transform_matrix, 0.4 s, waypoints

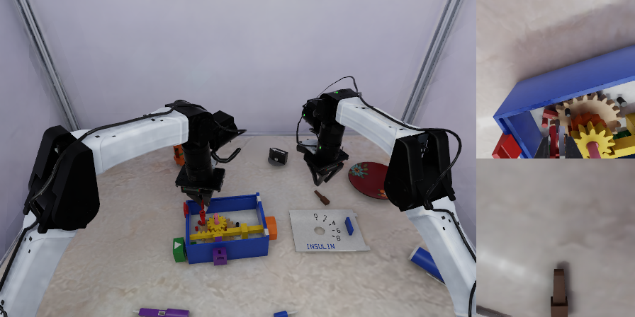R 459 -221 60, -1 -1 -100, 47 -88 0, 26. L 349 94 98, 5 -2 -100, -18 -98 1, 11. Camera -169 10 665, 77 0 -64, 0 -100 0
right matrix: 0.882 0.470 -0.012 0.459 0.470 -0.882 -0.010 -0.221 -0.015 0.003 -1.000 0.060; gripper: 0.026
left matrix: 0.982 -0.181 0.054 0.349 -0.180 -0.983 -0.022 0.094 0.057 0.012 -0.998 0.098; gripper: 0.011

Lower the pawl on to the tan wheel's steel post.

right matrix: 0.881 0.473 0.005 0.460 0.473 -0.881 -0.001 -0.219 0.004 0.003 -1.000 0.068
left matrix: 0.984 -0.174 0.025 0.348 -0.174 -0.985 -0.006 0.093 0.026 0.001 -1.000 0.084; gripper: 0.006
